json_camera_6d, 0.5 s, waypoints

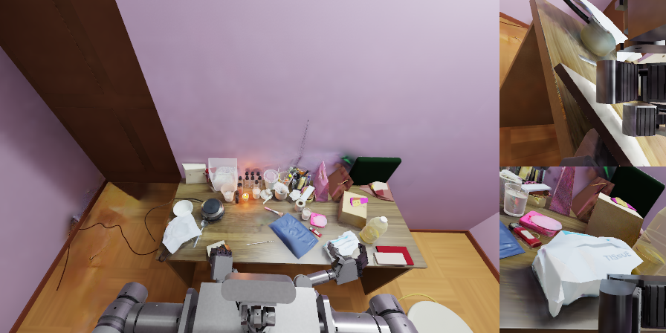R 461 414 1061, 4 -42 91, -95 -30 -10, 124, tips -60 -28 152, -102 -169 146, -78 -190 142, -6 -90 63. L -164 477 1130, -37 29 89, -30 -94 18, 0, tips -57 94 115, -56 113 112, -22 94 85, -11 105 32. Camera 1208, -1 -68 -74
{"right": {"position": [0.461, 0.414, 1.061], "rotation": [-0.318, 0.854, 0.411, -0.947, -0.303, -0.104], "gripper": 0.124, "thumb": [-0.060, -0.028, 0.152], "index": [-0.102, -0.169, 0.146], "middle": [-0.078, -0.190, 0.142], "ring": [-0.006, -0.090, 0.063]}, "left": {"position": [-0.164, 0.477, 1.130], "rotation": [-0.880, 0.203, -0.429, -0.303, -0.936, 0.178], "gripper": 0.000, "thumb": [-0.057, 0.094, 0.115], "index": [-0.056, 0.113, 0.112], "middle": [-0.022, 0.094, 0.085], "ring": [-0.011, 0.105, 0.032]}}

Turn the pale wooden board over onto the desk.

{"right": {"position": [0.461, 0.414, 1.061], "rotation": [-0.319, 0.854, 0.411, -0.947, -0.303, -0.105], "gripper": 0.124, "thumb": [-0.060, -0.029, 0.152], "index": [-0.103, -0.170, 0.146], "middle": [-0.079, -0.190, 0.142], "ring": [-0.006, -0.090, 0.064]}, "left": {"position": [-0.167, 0.460, 1.124], "rotation": [-0.882, 0.199, -0.428, -0.302, -0.935, 0.186], "gripper": 0.000, "thumb": [-0.058, 0.094, 0.116], "index": [-0.056, 0.111, 0.111], "middle": [-0.022, 0.094, 0.085], "ring": [-0.011, 0.105, 0.032]}}
